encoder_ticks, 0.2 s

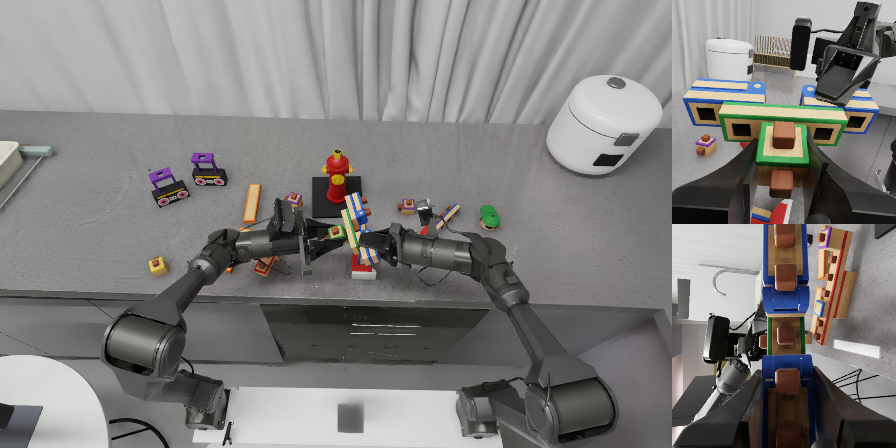R joints 12 71 -51 83 58 -17, 256 -46 201, 30 92 -26, 4 -29 -96, 31. L joints -14 83 -49 79 -67 -61, 280 19 183, 21 -98 -7, -98 -21 4, 31. Camera -145 11 870, 55 1 -83, 3 -100 0
2182,2851,1471,2988,2705,1854,31,1892,2997,1485,2949,1287,1358,31

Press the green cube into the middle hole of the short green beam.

2176,2856,1465,2987,2703,1853,0,1893,3004,1475,2952,1289,1357,0
